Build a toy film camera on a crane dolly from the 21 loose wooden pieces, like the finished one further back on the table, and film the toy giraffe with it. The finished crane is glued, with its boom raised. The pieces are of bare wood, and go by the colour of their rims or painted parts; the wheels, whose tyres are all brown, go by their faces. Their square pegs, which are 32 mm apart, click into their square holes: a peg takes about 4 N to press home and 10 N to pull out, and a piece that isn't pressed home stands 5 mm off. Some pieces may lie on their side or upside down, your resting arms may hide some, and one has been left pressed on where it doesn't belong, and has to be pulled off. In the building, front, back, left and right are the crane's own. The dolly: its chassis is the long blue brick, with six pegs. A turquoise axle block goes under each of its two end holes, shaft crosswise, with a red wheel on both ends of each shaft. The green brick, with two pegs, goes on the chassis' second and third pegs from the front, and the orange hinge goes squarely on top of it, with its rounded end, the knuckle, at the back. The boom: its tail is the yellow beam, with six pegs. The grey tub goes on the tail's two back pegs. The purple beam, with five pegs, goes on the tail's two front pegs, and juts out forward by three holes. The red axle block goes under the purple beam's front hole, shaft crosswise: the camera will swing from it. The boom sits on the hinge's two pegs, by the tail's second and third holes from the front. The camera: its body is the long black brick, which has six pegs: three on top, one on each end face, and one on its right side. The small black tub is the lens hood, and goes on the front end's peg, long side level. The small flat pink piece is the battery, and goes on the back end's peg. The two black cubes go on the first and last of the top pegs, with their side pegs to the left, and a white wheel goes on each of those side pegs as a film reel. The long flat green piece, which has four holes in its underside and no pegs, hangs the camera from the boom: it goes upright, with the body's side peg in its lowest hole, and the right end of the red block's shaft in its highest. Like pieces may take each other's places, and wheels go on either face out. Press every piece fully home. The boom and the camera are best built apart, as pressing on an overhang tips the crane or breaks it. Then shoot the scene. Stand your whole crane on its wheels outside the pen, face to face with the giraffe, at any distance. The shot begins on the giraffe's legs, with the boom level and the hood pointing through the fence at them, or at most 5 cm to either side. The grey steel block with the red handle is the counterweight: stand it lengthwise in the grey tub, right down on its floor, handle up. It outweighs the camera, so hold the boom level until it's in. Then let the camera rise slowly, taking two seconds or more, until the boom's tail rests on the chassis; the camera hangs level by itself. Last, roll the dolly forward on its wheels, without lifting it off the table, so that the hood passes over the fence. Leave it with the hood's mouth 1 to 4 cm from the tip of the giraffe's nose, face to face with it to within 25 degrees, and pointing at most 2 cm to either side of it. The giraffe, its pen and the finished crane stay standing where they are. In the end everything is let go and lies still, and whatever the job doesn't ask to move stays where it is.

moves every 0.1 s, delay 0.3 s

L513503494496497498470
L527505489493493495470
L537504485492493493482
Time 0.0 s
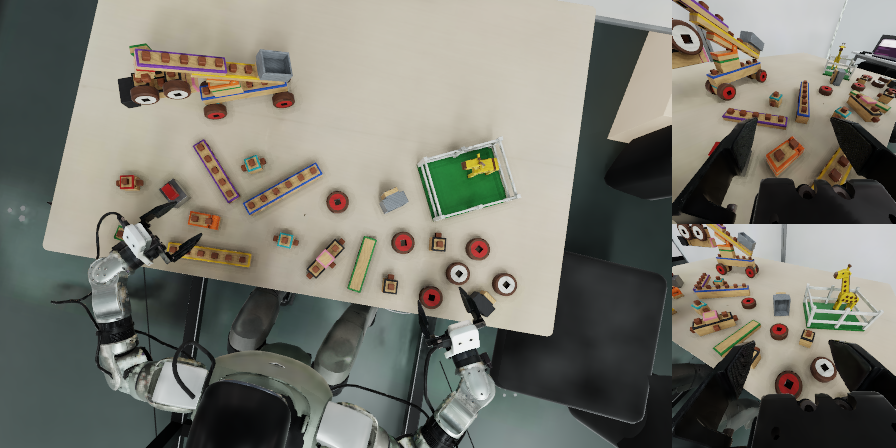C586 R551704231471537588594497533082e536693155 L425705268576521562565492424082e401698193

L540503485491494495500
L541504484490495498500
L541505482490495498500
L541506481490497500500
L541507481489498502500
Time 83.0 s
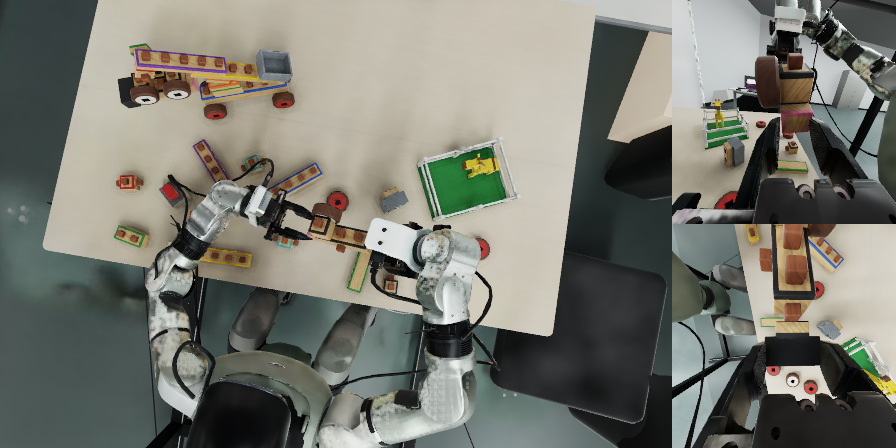C586 R522677252464593503530509595051e537638205 L491680261592481467464485408031e422689238

hold
hold
hold
hold
hold
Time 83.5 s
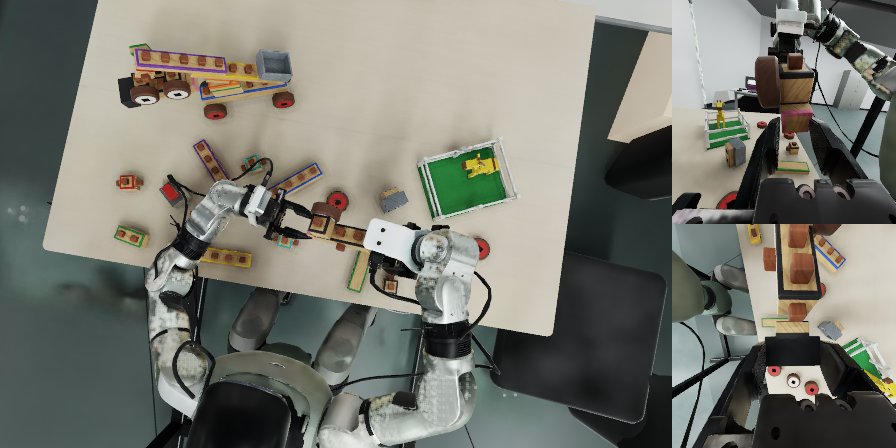C586 R522677252463593502530510595051e536637205 L491680261593481467464485408031e422689238

hold
hold
R499495502497499496490
R499491503494498493490
R500488503492498491490
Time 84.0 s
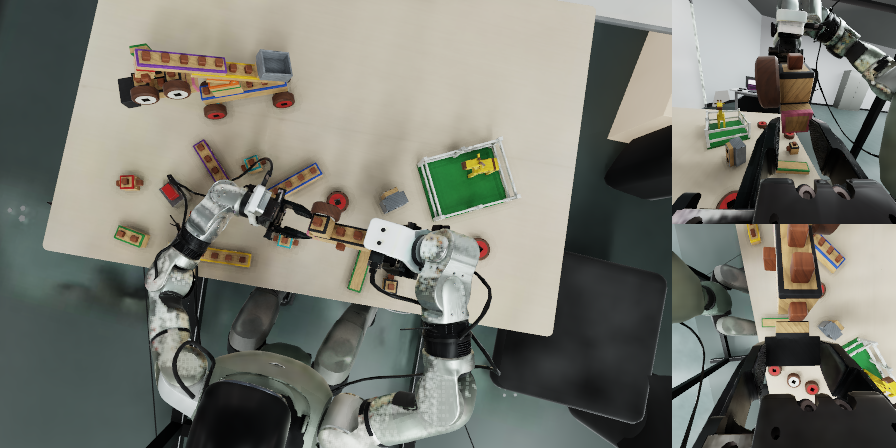C586 R522677252463593502530510595051e534635206 L491680261593481467464485408031e422689238

R502490500496501491490
R505496499498503496490 L501503499
R505498499500503499490 L501503499
R503499500 L501502499
R502498500
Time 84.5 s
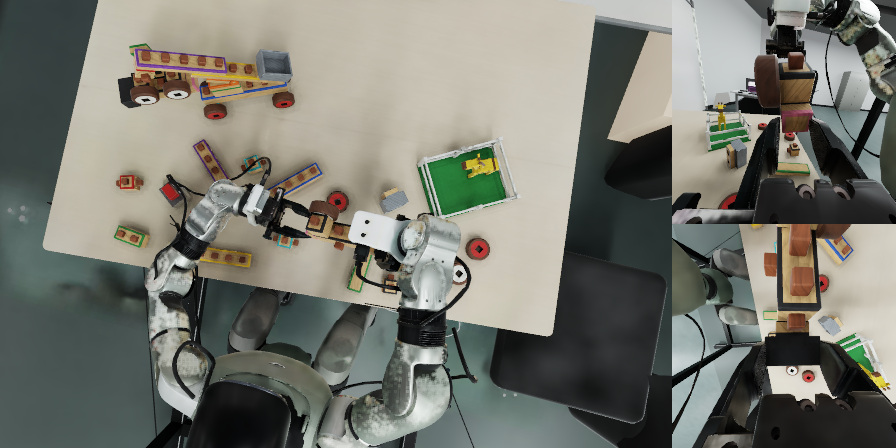C586 R521674253476597495528512595051e524630209 L491679261592480468464486408031e422689238

R502498500
R502498500
R501498500
hold
hold
hold
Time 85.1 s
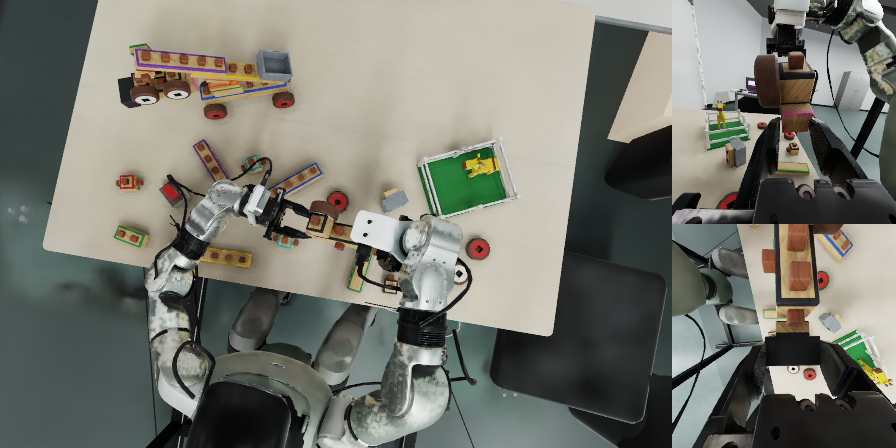C586 R522674253476597495530512595051e524629209 L491679261592480468464485408031e422689238

hold
R499496500500500496490
R499496501500500496490
R500498500500500496490
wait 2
R501502499
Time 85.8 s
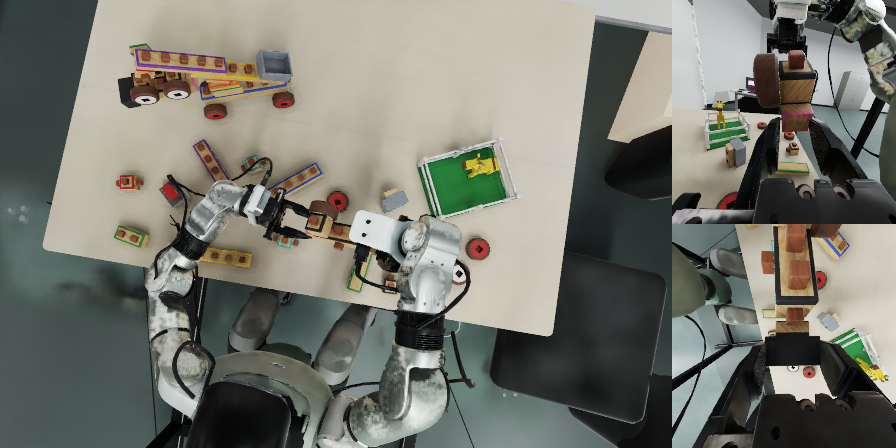C586 R521672253477597496531511595051e523628209 L491679261592480467464485408031e422689238

R501502499
hold
hold
hold
hold
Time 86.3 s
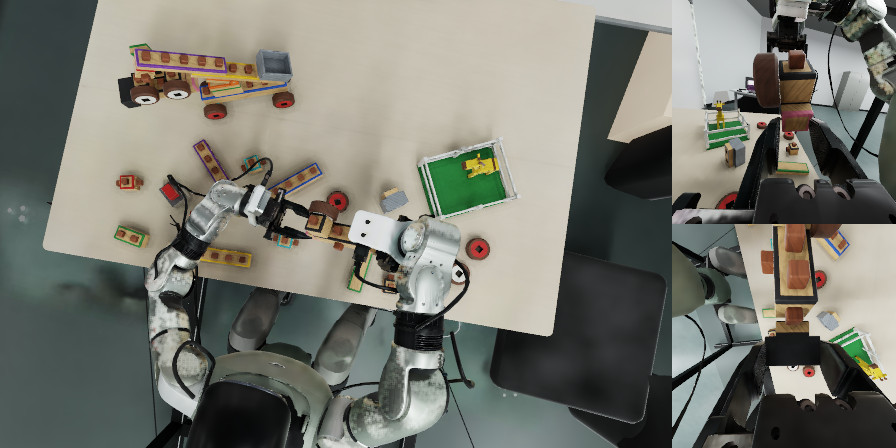C586 R521672253478598496531510595051e523628209 L491679261592480467464485408031e422689238

hold
R498496501500500496490
R498496501500500496490
R499497500
hold
hold
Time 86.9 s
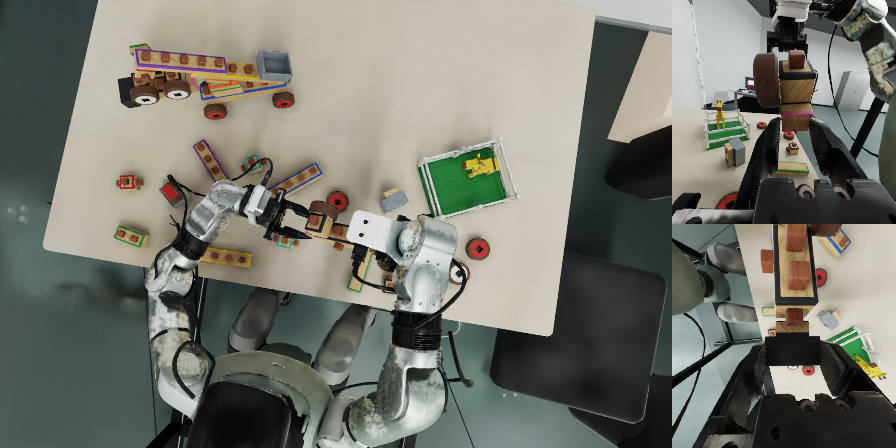C586 R521672253482598496530509595051e522628209 L491679261592480467464485408031e422689238

hold
R502499500
R503498500
R502496500501501498490
R501496500
R500498500
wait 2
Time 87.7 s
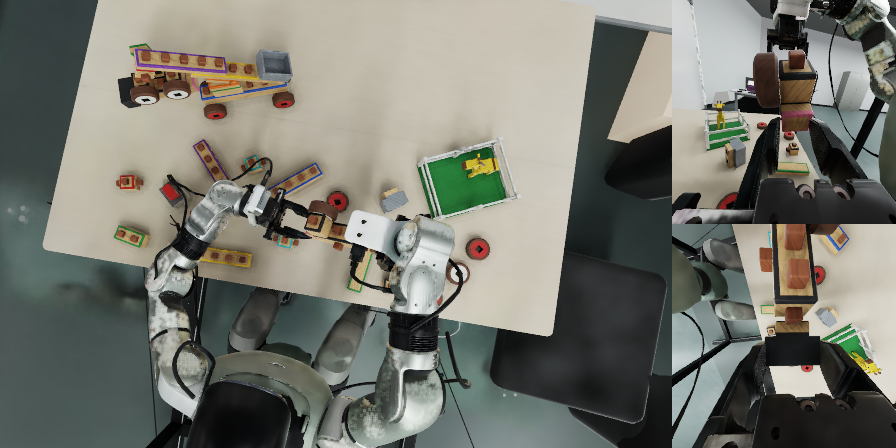C586 R522671253484599497531508595051e522627208 L491679261592480467464485408031e422689238

hold
R501500499
R502499499
R500496499500500495490
R499496499500500496490
R499498500
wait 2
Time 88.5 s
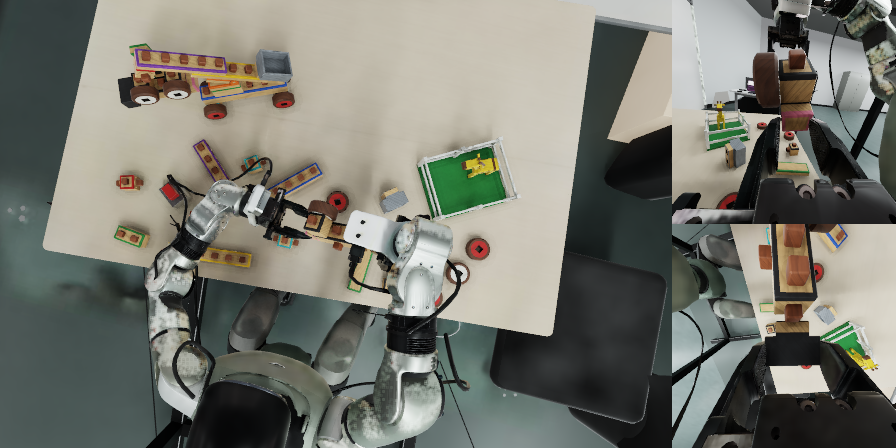C586 R521669253488599498532506595051e521627208 L491679261592480467464485408031e422689238

hold
R501500500
R503500500
R500497499500501496490
R500497499500501496490
R500498499500501497490
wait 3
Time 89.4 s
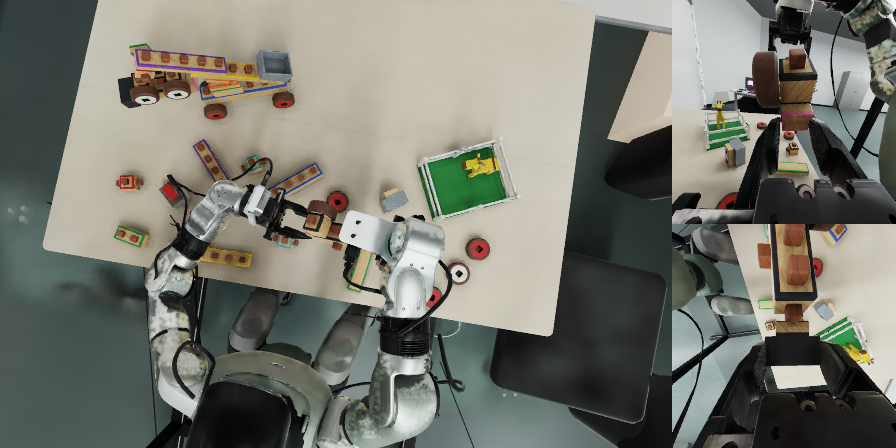C586 R521669253491600498533505594051e519626208 L491679261592480467464485408031e422689238

R501499500
R503499500
R500497500501500496490
R499497500501500497490
L499498500
R502502500 L499497500
R502502500 L500497500
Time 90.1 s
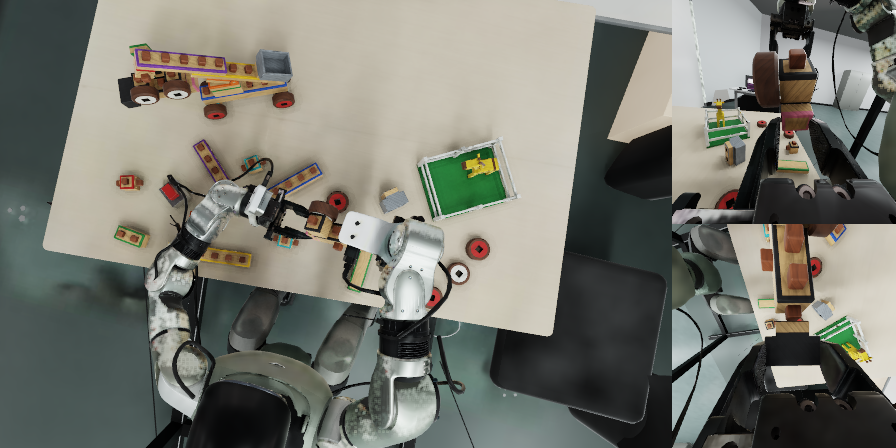C586 R521667253494600499531503595051e519626207 L491680261593482467464484408031e422690238

R502501500 L500497500
L499498501
L500498500
hold
hold
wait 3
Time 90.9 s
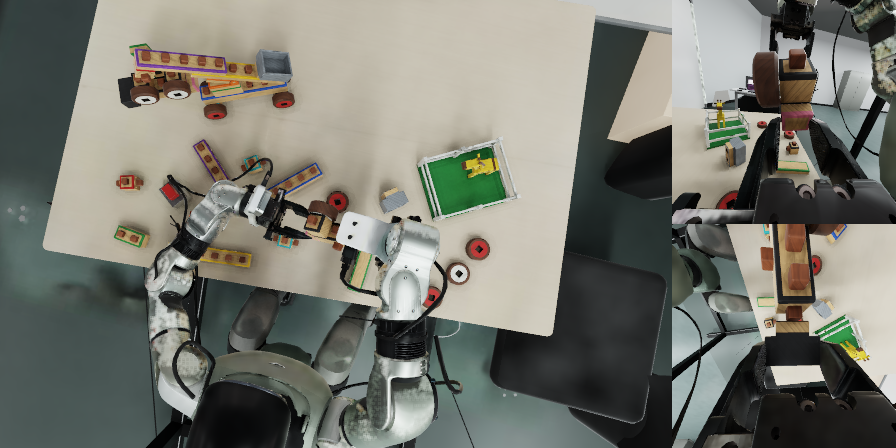C586 R521668253494600499532503595051e519625207 L491680261593481467464485408031e422690238

R501500500
R502499500
R500499499500501498490
hold
hold
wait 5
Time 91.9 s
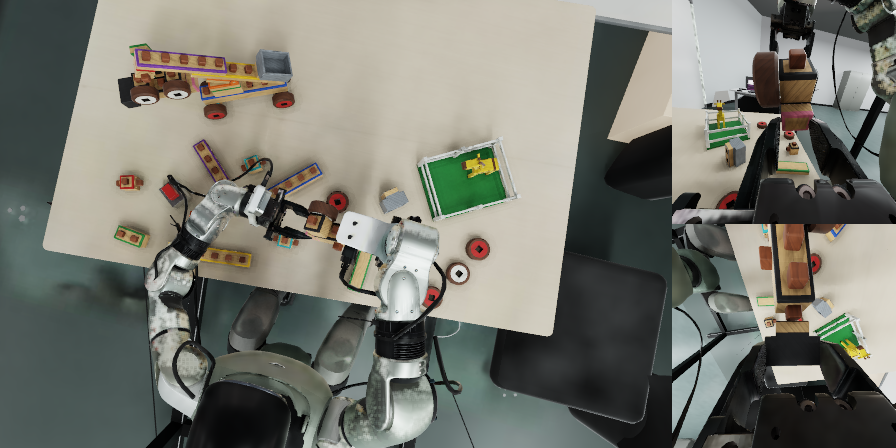C586 R521668252495600499533503594051e518625207 L491680261593481467464485408030e422690238

R501499501
R503499501
R501499501
hold
hold
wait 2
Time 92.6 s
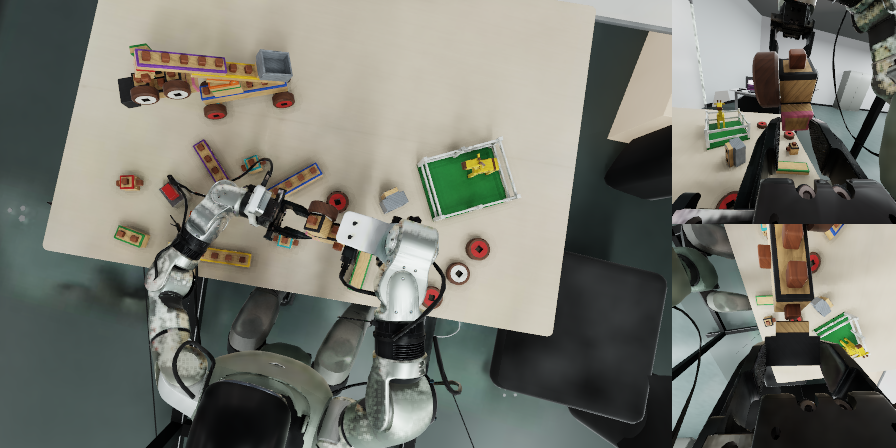C586 R522667253496600499533502594051e518625207 L491680261593481467464485408030e422690238

R501500500
R502499500
R499499499500500499490
hold
hold
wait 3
